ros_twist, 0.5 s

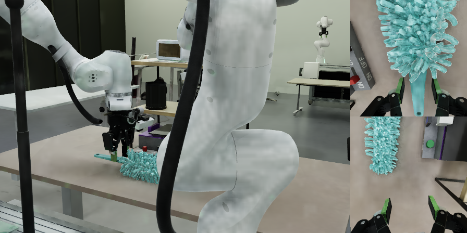R 438 -195 176, -1 7 -100, 98 18 0, 75. L 350 106 43, -1 0 -100, -100 3 1, 55. Camera -639 -652 458, 85 47 -22, 49 -87 0

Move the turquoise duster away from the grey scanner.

right_twist: {linear: {x: 0.000, y: 0.000, z: 0.000}, angular: {x: 0.00, y: 0.00, z: 0.00}}
right_gripper: {position: 0.076}
left_twist: {linear: {x: 0.001, y: 0.000, z: 0.000}, angular: {x: 0.00, y: 0.00, z: 0.00}}
left_gripper: {position: 0.016}
